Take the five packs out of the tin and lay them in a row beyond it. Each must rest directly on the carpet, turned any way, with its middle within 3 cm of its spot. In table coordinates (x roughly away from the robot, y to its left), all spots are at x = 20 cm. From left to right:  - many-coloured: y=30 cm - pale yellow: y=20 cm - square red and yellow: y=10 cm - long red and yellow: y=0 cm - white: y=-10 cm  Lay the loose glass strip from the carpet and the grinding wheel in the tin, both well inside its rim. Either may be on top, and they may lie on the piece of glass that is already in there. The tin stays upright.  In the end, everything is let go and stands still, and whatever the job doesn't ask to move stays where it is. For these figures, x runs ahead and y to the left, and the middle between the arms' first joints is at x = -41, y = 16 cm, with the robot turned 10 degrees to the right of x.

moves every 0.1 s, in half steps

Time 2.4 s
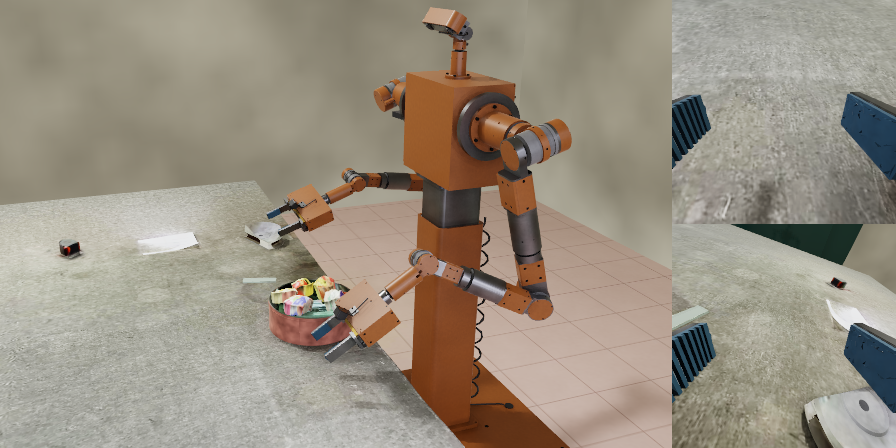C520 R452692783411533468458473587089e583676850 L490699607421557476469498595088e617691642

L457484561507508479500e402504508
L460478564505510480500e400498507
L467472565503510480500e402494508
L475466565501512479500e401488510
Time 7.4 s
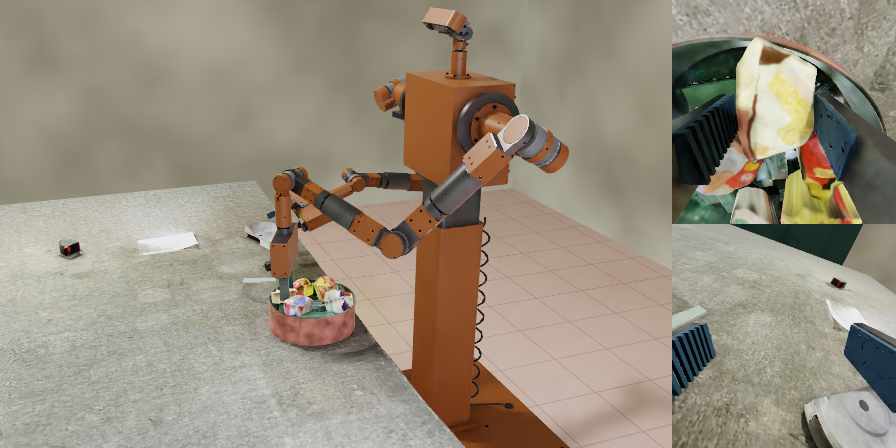C520 R452692783411533468458473587089e583676850 L468702679501600501511499599048e535657653

L499510497
L500510500
L500510500
L500504500e497500484
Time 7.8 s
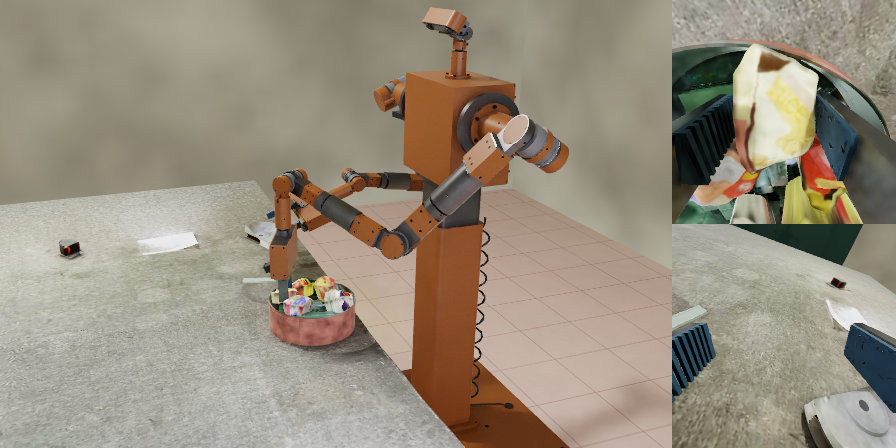C520 R452692783411533468458473587089e583676850 L468704679501600501511499599048e535657653

Le496500486
L501502496
hold
hold
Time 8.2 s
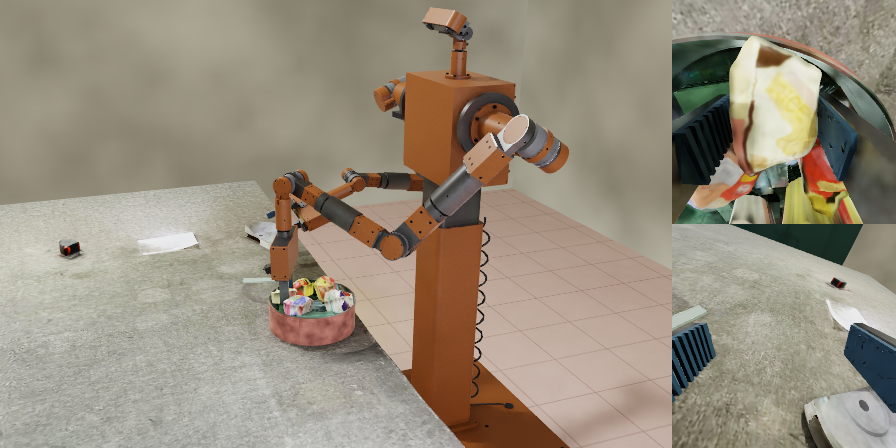C520 R452692783411533468458473587089e583676850 L468704679501600500511500599048e535657651

hold
hold
L500500500500500500460
L500500500500500500460
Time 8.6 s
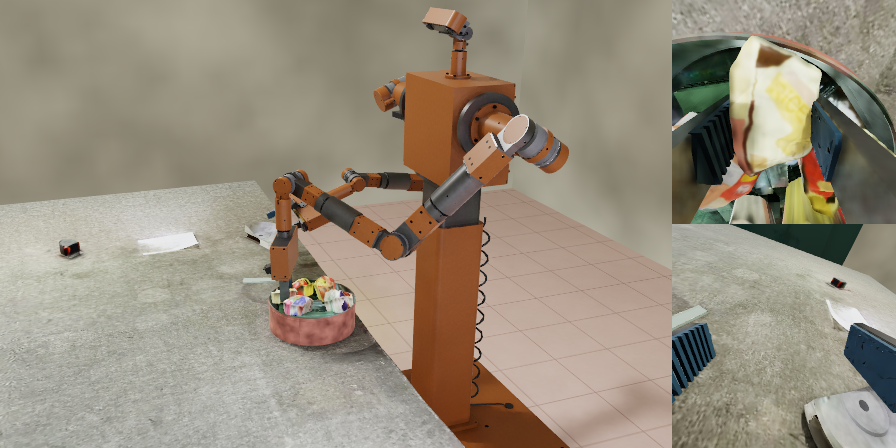C520 R452692783411533468458473587089e583676850 L468704679501600500511500599033e535657651

L500500500500500500461
L500500500500500500473
L500500500500500500476
L500500500500500500476
L500500500500500500476
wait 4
L503460497e493490502
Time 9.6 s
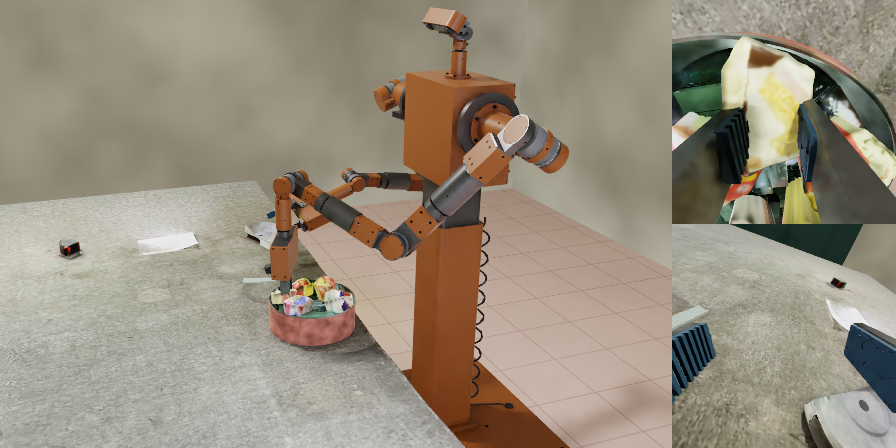C520 R452692783411533468458473587089e583676850 L468703679501600500511500599024e534657651

L513388492e477470505
L514374490e473464505
L503432497e486480504
L500486500
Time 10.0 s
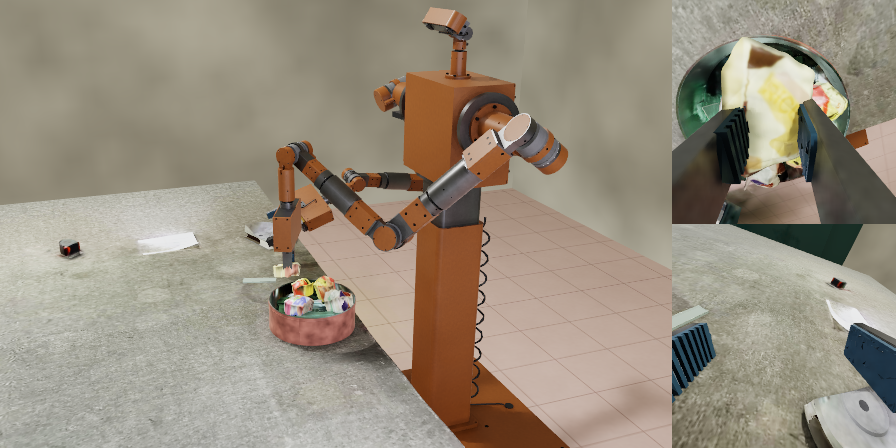C520 R452692783411533468458473587089e583676850 L470685677501600500512500599024e530652651

hold
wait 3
L475516462498498499490e492494474
L429544371498492499490e478478414
L402554291498482499490e472462369
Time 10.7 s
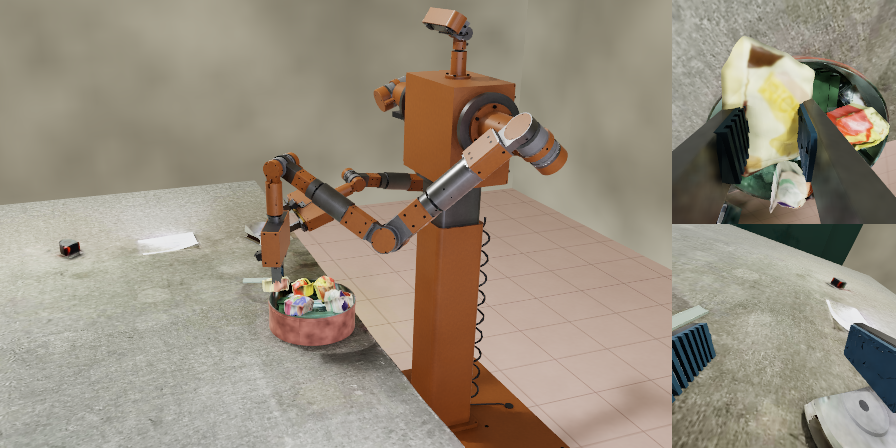C520 R452692783411533468458473587089e583676850 L461692661501600501508499600024e528650643

L423534309499482502490e478460388
L469508408499490502490e493480449
L495500479
hold
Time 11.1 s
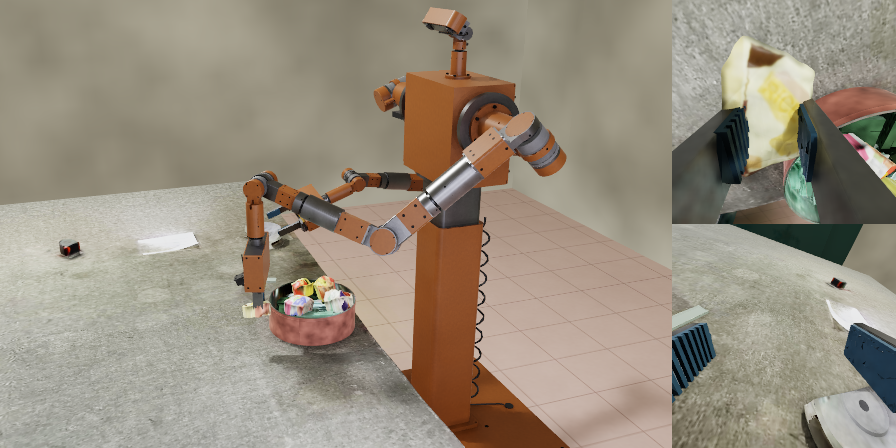C520 R452692783411533468458473587089e583676850 L454695642500600500501500600024e527646630

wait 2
L496524499e504506501
L494582494e513520500
L496624486e520530498
L505608487e518526498
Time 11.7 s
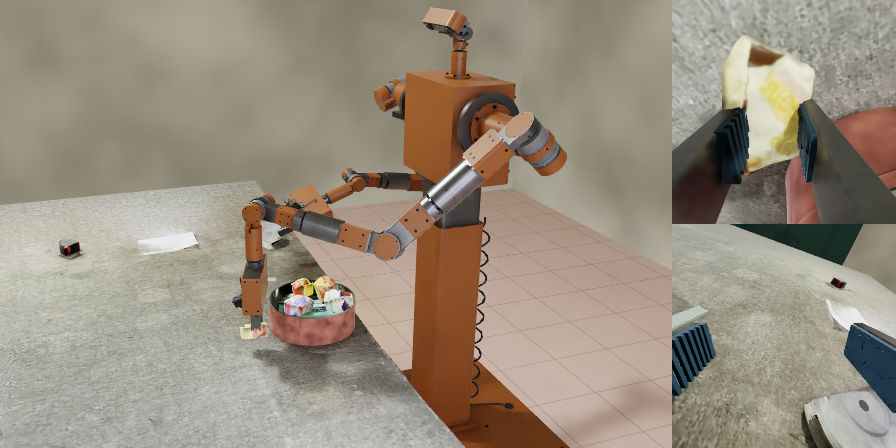C520 R452692783411533468458473587089e583676850 L453711641500600501501499600024e528649630

L507548492e507510498
L503510499
hold
hold
hold
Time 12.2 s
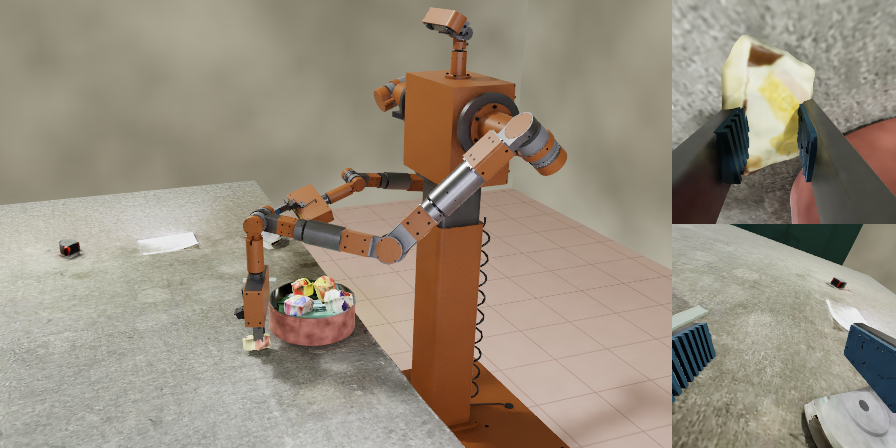C520 R452692783411533468458473587089e583676850 L453715641501600501501499600024e530651630

L500502500500500500524
L500504500500500500524
L500504500500500500519
L500502500500500500507
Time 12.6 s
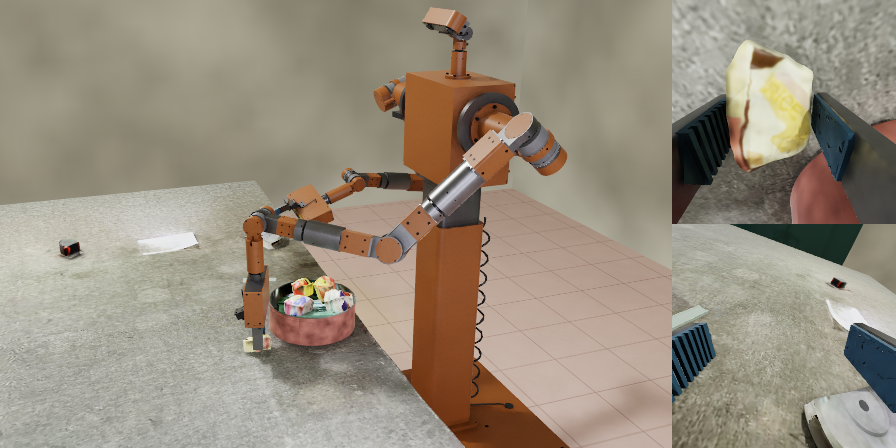C520 R452692783411533468458473587089e583676850 L453716641501600501501499600047e530651630

hold
hold
L501472504e496494501
L504412514502506501500e490484499
L506370519501512503500e486478497
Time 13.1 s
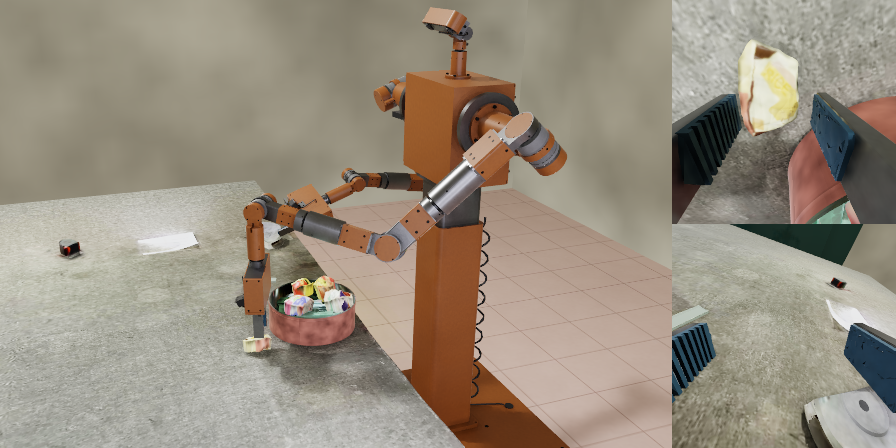C520 R452692783411533468458473587089e583676850 L454704642501600500504500600047e529650630

L507394515501510504500e488482498
L502452507501506504500e496494499
L499490502
hold
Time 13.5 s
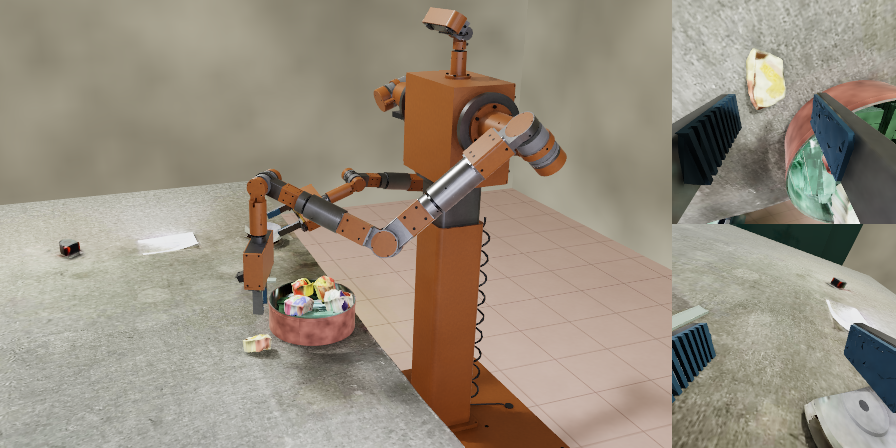C520 R452692783411533468458473587089e583676850 L454694644498600501508499600047e527648630

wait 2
L504502512500506500500e502504505
L515502541501526503500e511520512
L533502580504548508500e524538523
L551502614507566511500e535552534
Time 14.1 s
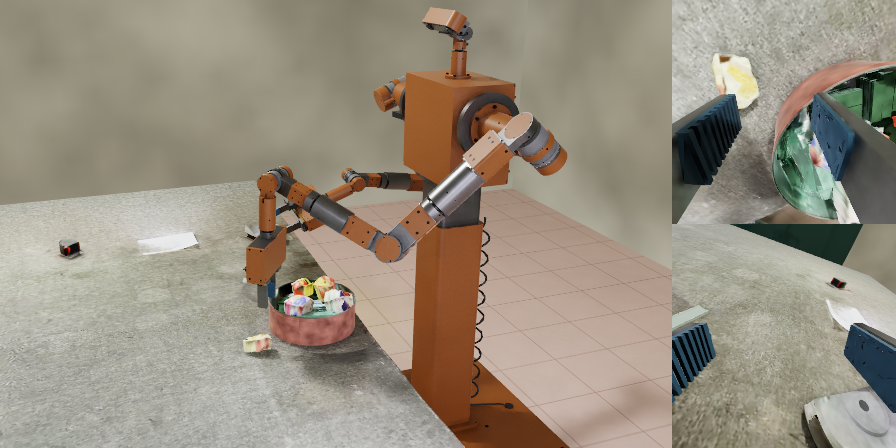C520 R452692783411533468458473587089e583676850 L459694655495600503533499594047e531653633

L568500632508576513500e543558541
L578494634510576514500e545556541
L581490620510570514500e543550541
L569488592509556512500e537538532
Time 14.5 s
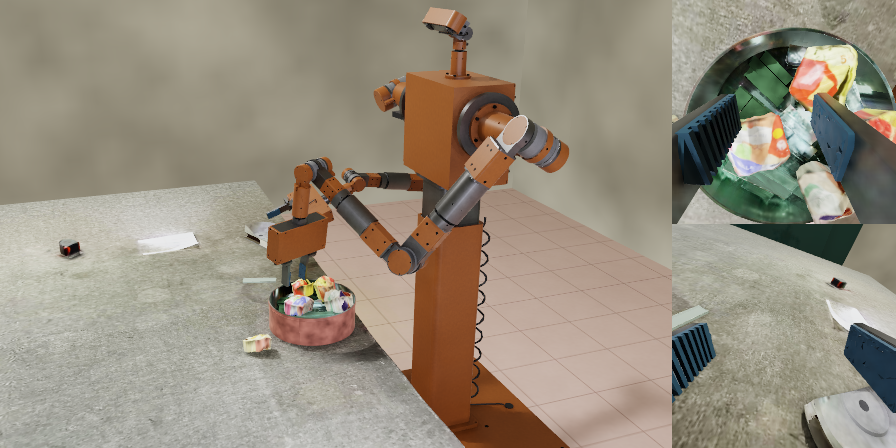C520 R452692783411533468458473587089e583676850 L475692681490598514577499564047e539663641

L545490558506534506500e524524521
L519496524503512503500e510510508
L505500504
hold
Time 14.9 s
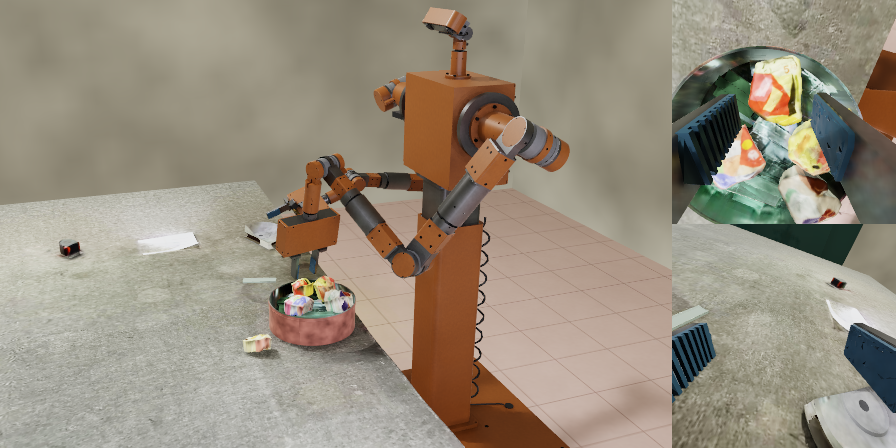C520 R452692783411533468458473587089e583676850 L479691686489598517583500556047e541665643

hold
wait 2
L496512505500502500500
L493524508500506500500
L494530506
